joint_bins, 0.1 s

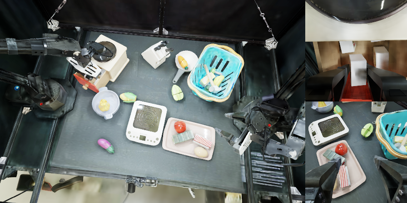R joints 74 -23 50 -55 91 124, -92 -258 192, 49 71 -50, 82 -57 -1, 60. L joints 30 -21 52 4 60 -37, 102 312 69, 4 7 -100, -45 -89 -8, 22. Camera -299 -10 877, 36 2 -93, 9 -100 2

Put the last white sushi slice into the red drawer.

128 128 128 128 128 128 255 129 129 128 128 127 128 0
